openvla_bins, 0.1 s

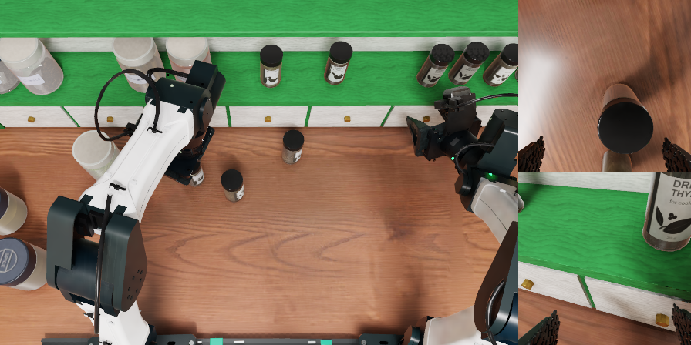R 330 -112 858, -29 -62 73, 94 -30 12, 71. L -150 -22 836, -24 28 93, 37 -86 36, 72. Camera 906, 0 -36 -93

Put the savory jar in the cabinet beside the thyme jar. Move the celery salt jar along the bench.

120 133 129 128 125 121 178 120 132 125 127 127 128 179
